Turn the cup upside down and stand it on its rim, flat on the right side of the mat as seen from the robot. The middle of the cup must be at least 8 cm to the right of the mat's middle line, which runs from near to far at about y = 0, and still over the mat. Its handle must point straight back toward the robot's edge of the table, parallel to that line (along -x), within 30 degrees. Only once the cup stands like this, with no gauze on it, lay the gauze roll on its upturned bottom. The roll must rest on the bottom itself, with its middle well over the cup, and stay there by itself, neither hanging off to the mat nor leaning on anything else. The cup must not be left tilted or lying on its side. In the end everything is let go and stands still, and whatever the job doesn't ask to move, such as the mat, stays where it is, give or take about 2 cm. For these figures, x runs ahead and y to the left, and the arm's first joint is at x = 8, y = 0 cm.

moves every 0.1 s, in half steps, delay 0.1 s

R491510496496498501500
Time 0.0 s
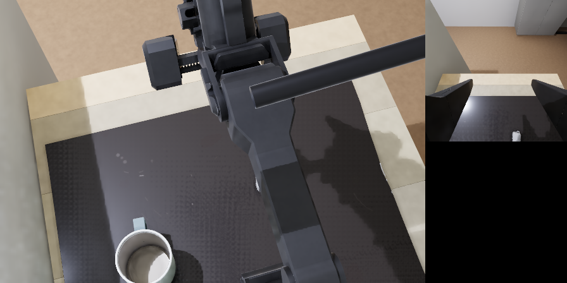C566 R497654360482563575597499524086

R465538483480496505500
R431572462460492511500
R407598434444492511500
R398612405433492506500
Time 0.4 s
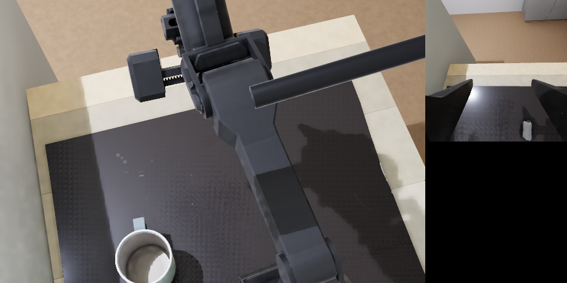C566 R488663354477575562596508526086

R403616377424494498500
R420608358423498487500
R445592350428502476500
R468572356438504466500
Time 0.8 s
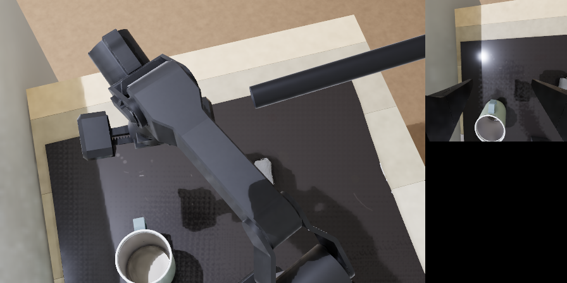C566 R471685329481597517596515522086

R486550375451506465500
R499532405466504469500
R502516443482502481500
R499504477494500492500
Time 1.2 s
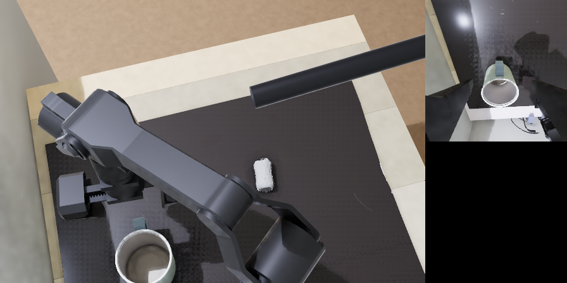C566 R469694306504599488599498517086

R501500496
hold
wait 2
R495532505492498498500
R488602516475496494500
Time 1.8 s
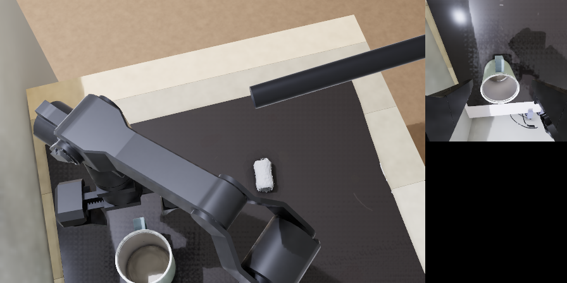C566 R469695305506599486599496517086

R492660515461494492500
R503638505464496495500
R506566500482500500500
R500514498
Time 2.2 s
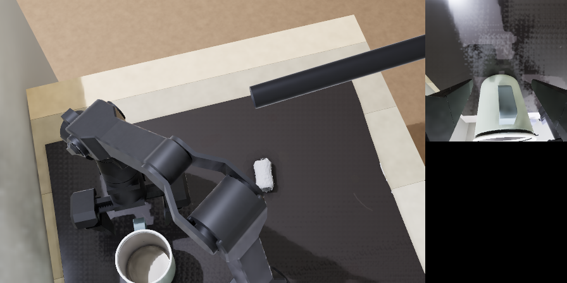C566 R468719306510593465598497520086

hold
hold
hold
R500498500500500500460
R500498500500498500460
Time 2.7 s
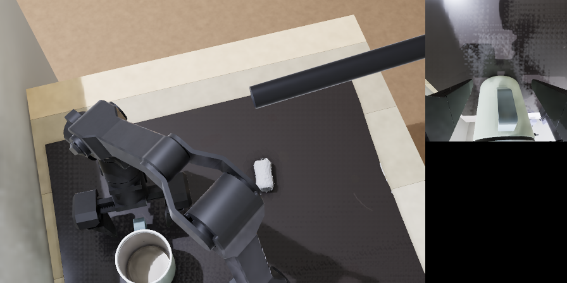C566 R468720306510593464598497519079

R498500500502498500460
R500500500500500500460
R502500500500500500472
R500500502500500500483
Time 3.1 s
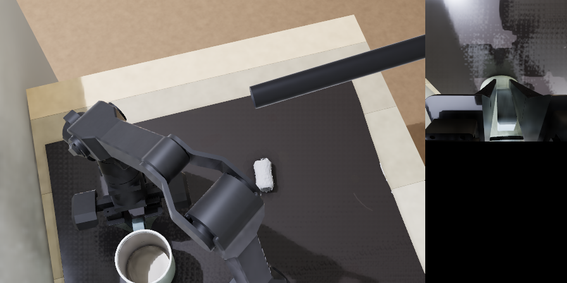C566 R468720306510593465598497520016

R500500500500500500486
R500500498500500500486
R500500500500500500486
R507486506506500500490
R508470516512500503490
R526454544521500505490
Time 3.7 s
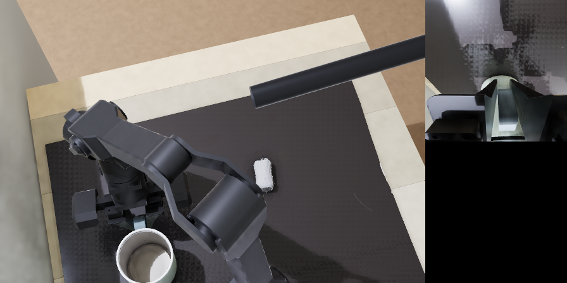C566 R469718307510594467598497520015

R539448565531498508490
R548442580537498507490
R552440581537498507490
R552440583537500509490
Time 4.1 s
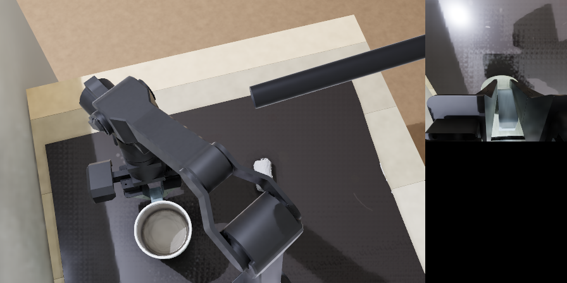C566 R476708320505599487598498520015

R552440583537498509490
R541450568537498507490
R532460553537498507490
R522474536537500509490
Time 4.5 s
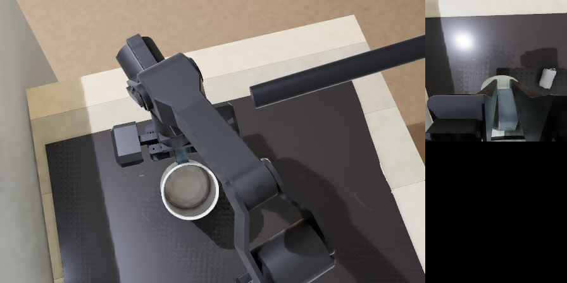C566 R485697335499599511598499521015

R516482529537500509490
R515490522535498507490
R517494523535498507490
R519502523537498507490
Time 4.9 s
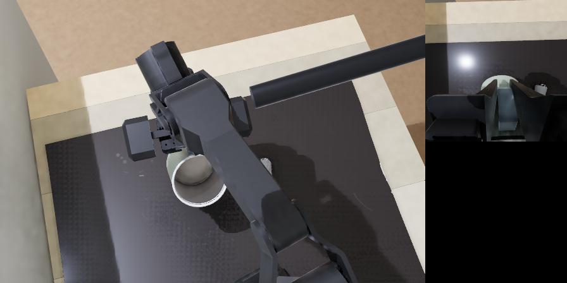C566 R489695340492593535598500522015

R517508521537500507490
R518510519537500509490
R517510516535498509490
R512506511523500506490
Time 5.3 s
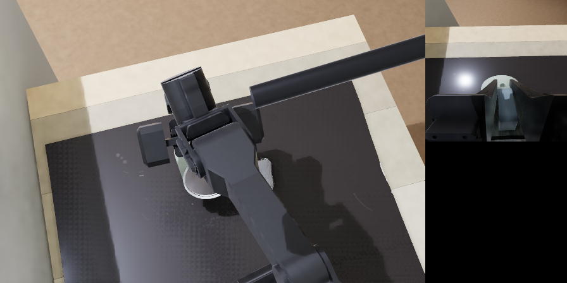C566 R492697344487581557597500523015

R510504511524500504490
R512504511529500507490
R510506509521500505490
R508504508523498506490
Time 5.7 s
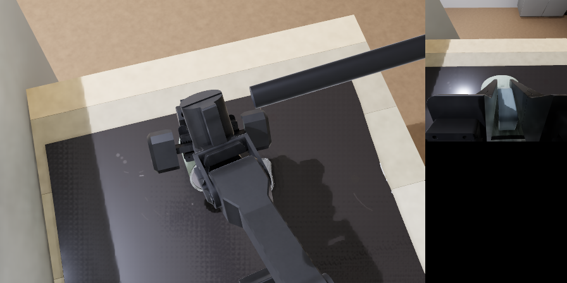C566 R495698346484569570597500523015

R508504510529498507490
R506502508523500506490
R504500507524498504490
R506498510528498505490
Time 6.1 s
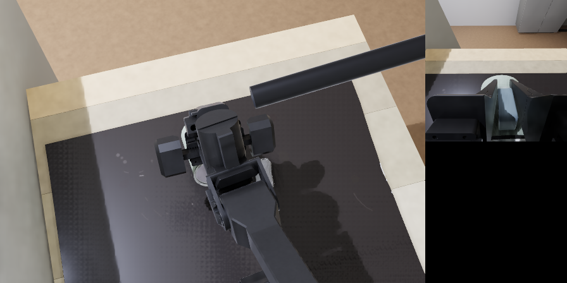C566 R496700348480557580597500524015

R506500508524500504490
R503502505512500503490
R503506505506500501490
R503506503506498501490
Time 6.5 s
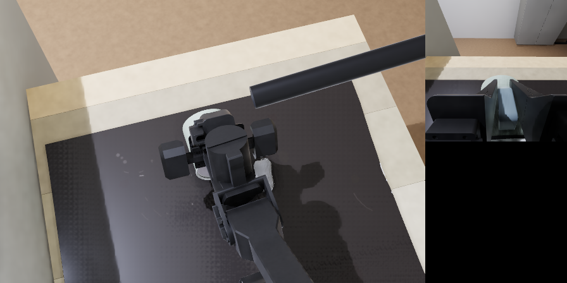C566 R497700349479546586597499524015

R503506503
R503506503504500501490
R503504505
R503508503504500501490
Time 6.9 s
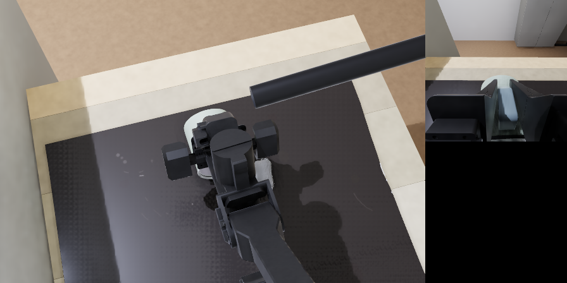C566 R498702350478543588597500525015

R503510503
R503510503504500501490
R504510501
R504514501502500500490
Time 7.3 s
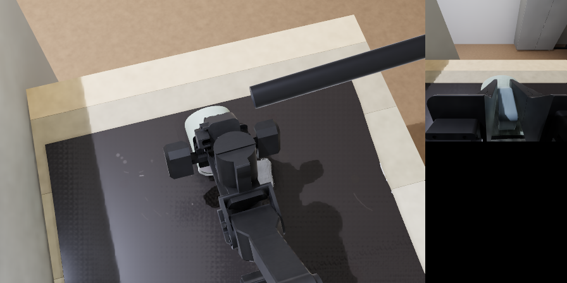C566 R498702351477539589597500525015

R504514501
R504510499
R502510499
R501510496
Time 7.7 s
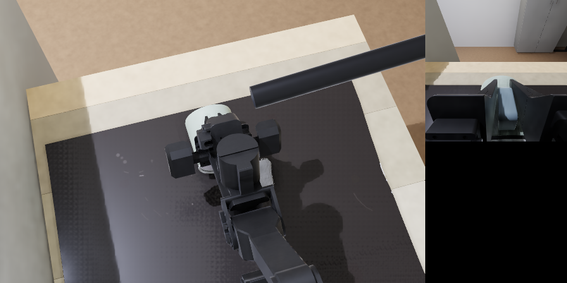C566 R499702352477536590597500525015

R501510496
R503512497
R503510497
R501512496
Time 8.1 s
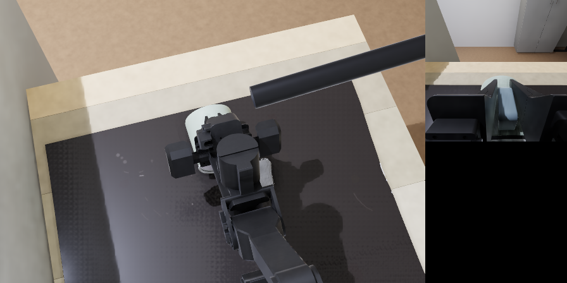C566 R499702352477536590597500525015

R501510496
R501508496
R503508497492500498514
R503508497486500497512
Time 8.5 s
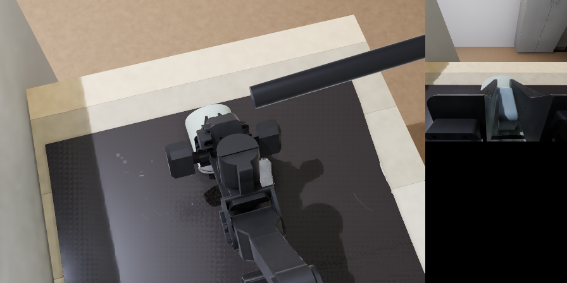C566 R499702352477537590597500525015

R503504497475500494511
R500496498465500491500
R500492498461500490500
R500492498460500488500
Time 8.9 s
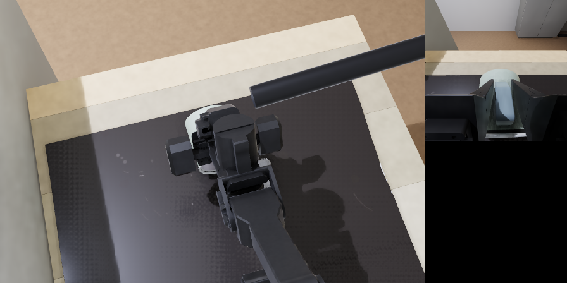C566 R499703351479556580597500525025

R500494498462500488500
R500498498461500490500
R500502498461500490500
R501504496459500490500
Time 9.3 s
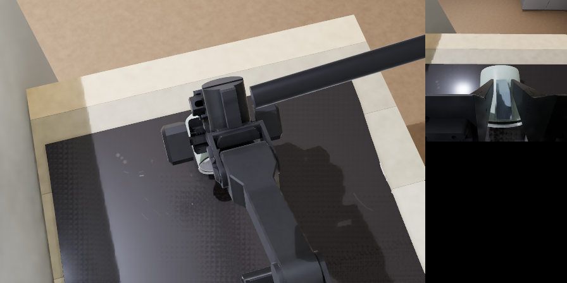C566 R499702350484577562597500525025

R501502496459500490500
R501502496459500490500
R500502498459500490500
R500500498462500488500
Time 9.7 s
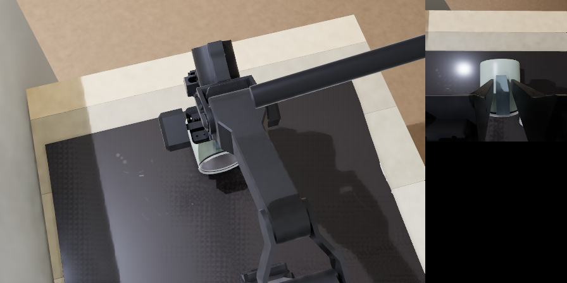C566 R500702350491592538597500525025

R501502496461500490500
R501502496461500490500
R499502496459500490500
R499500498459500490500
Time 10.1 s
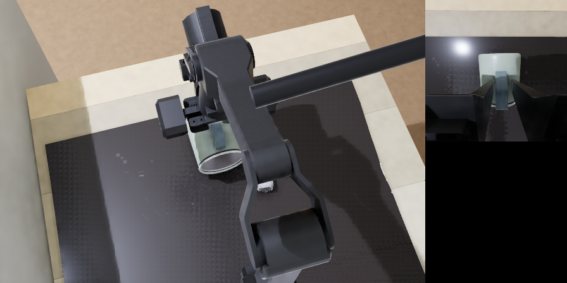C566 R500702349498599512597500525025

R500500498461500490500
R501500496462500488500
R501502496466500489500
R499500496469500492500
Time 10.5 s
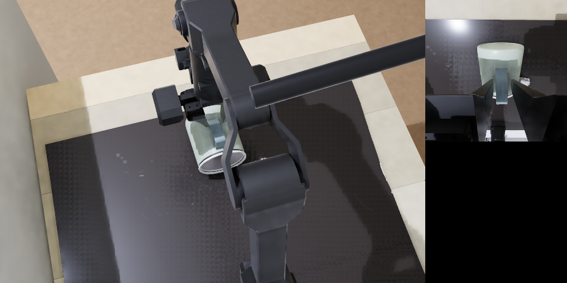C566 R500702348505599485597499525025

R500500498483500496475
R500500500494500499475
R500500500500500500485
R500500502500500500486
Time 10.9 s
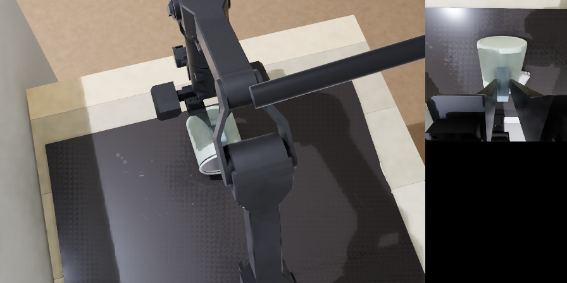C566 R500702348507596474597499525015

R500502500500500500486
R510486502506502501490
R519468505510502500490
R527466507524502504490
R529474507535502507490
R527484509539502508490
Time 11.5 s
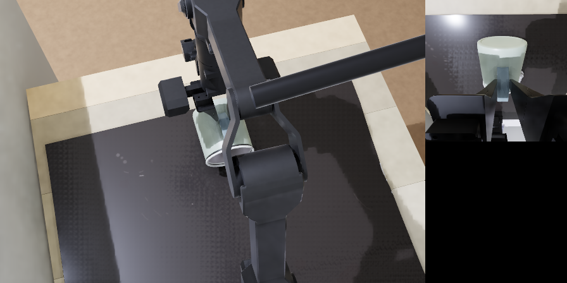C566 R504697349505599485597499524015

R527488509540504506490
R527492507540504506490
R527496509540502506490
R529498507540502506490
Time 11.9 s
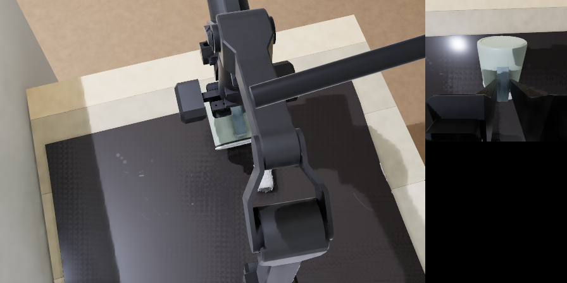C566 R509696351501599512598497520015

R527498507540504506490
R527498507539504508490
R527500509539502508490
R525508508540502506490
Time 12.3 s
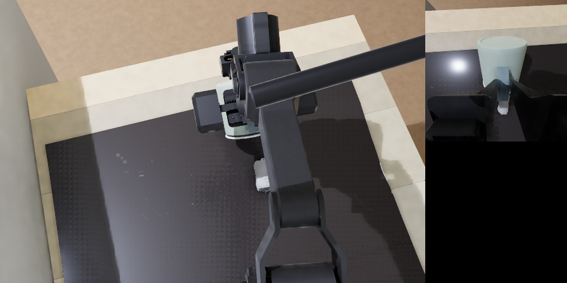C566 R515696352497592539599497517015

R520512509542502506490
R517518506542504506490
R517518506539504508490
R515518506539502508490
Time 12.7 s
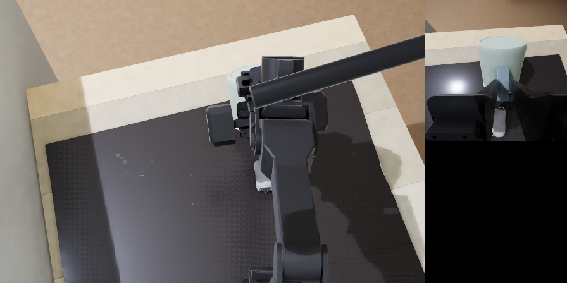C566 R519700353494578562599497513015

R515518506540502506490
R515518506542502506490
R515516506542504506490
R508508502526502504490
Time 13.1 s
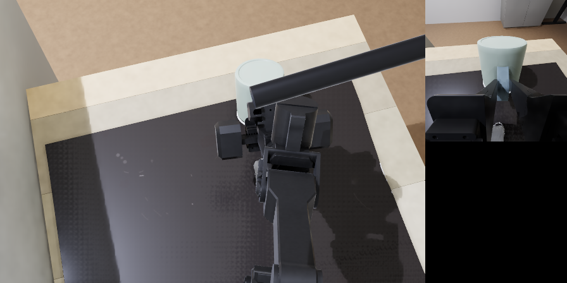C566 R523704354492558581599499510015

R507506504524502504490
R511508505530502503490
R509508504526502502490
R507506504520502503490
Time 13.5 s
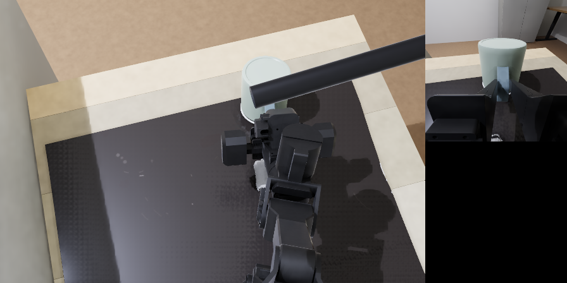C566 R525707355493541591600500508015

R510510502520500503490
R508506502516500502490
R503504503508500502490
R504512501
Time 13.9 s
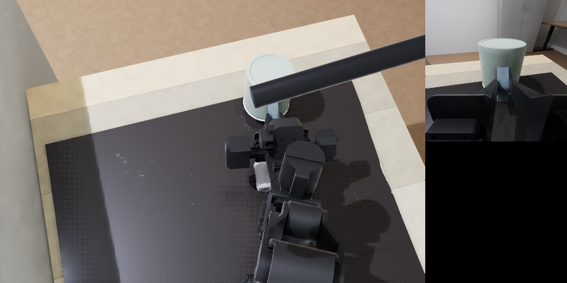C566 R526708355493531595600501507015

R506510501
R502506500
R500508500
R500508500
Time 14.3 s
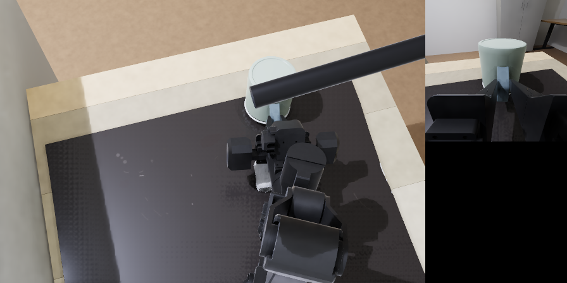C566 R527711355493531595600502507015

R500508500
R502506500
R500506500
R500508500
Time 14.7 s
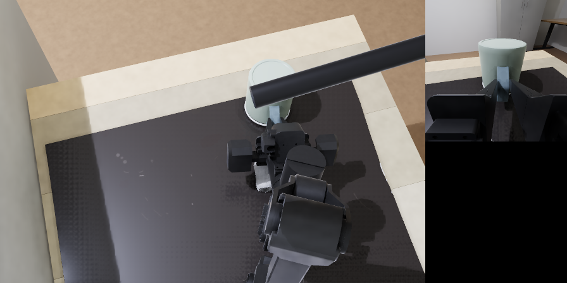C566 R527712355493531595600502507015

R500508500
R500510500
R500512500
R500510500
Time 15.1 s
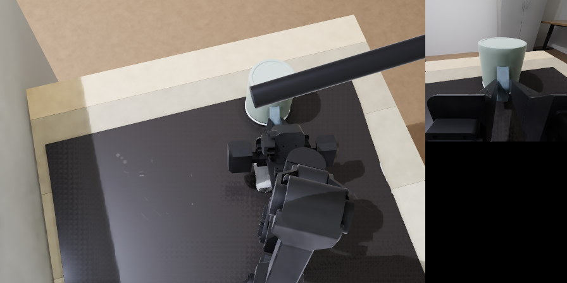C566 R527713355493530595600502507015

R500510498
R500510498
R498506500
R498504500
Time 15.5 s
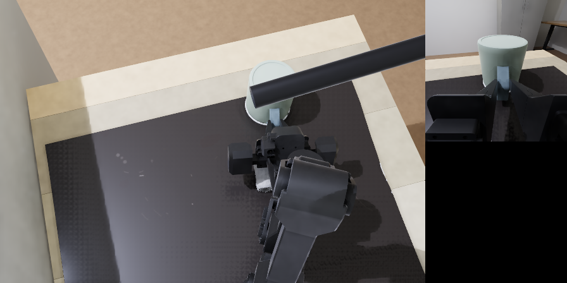C566 R527715355493529595600502507015

hold
R499504498
R500504498
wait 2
R500500500500500500522
R500498500500500500522
R499492498494500500532
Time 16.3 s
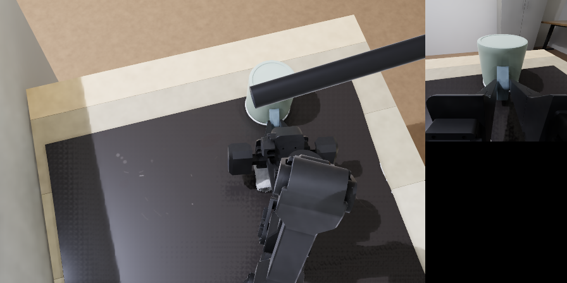C566 R527715355493530595600502507026

R501486496487502501512
R502478492475504502520
R500468490467506502512
R496468474460506502507
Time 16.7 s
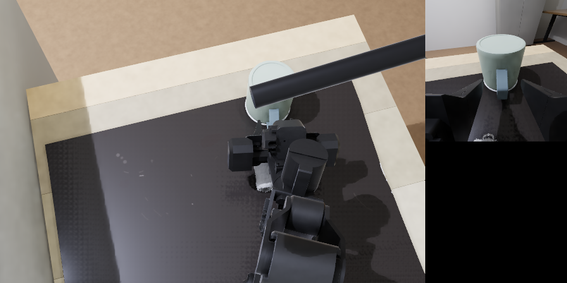C566 R527713354494542590600504505059

R494462468462506503500
R491464461461504501500
R489468454461502499500
R487468452462500497500
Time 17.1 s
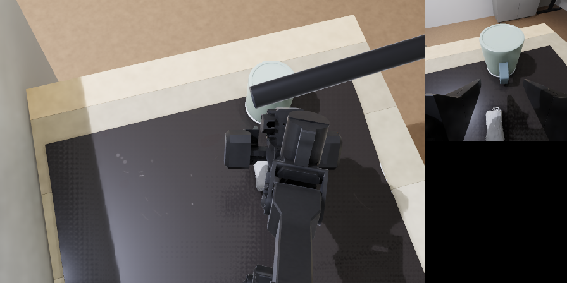C566 R526707347496566575600506500062

R489468454462498497500
R490466456462498495500
R490470456461496492500
R489474462461494492500
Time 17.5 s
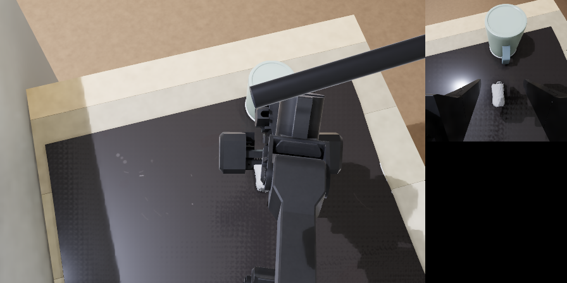C566 R524701337498584554600503500062

R492478465461494490500
R494484476467494492500
R496486483473494491500
R500492494486496497500
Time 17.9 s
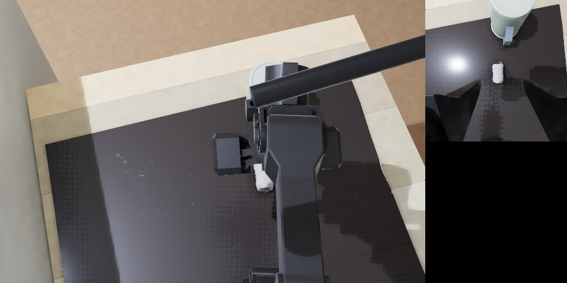C566 R522697331501595530600497505062

hold
hold
hold
hold
